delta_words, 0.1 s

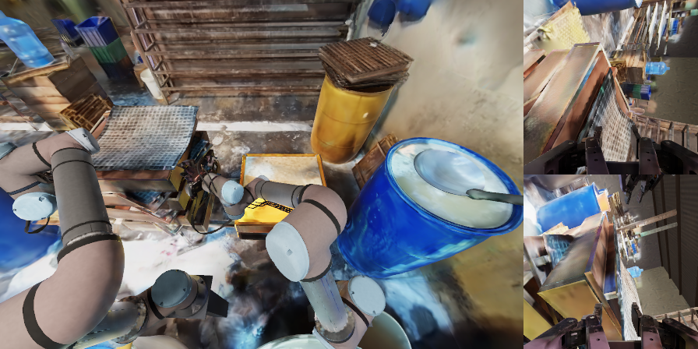R -361 650 552, -82 19 54, 0 -94 33, 41. L -724 553 489, -46 41 79, -31 -91 29, 40. Camera 1724, -2 78 62, 100 2 0

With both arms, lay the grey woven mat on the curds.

R right 1 up 2 away 1 tipaway 0 close 1 L right 2 down 12 cw 2 tipleft 2 open 1
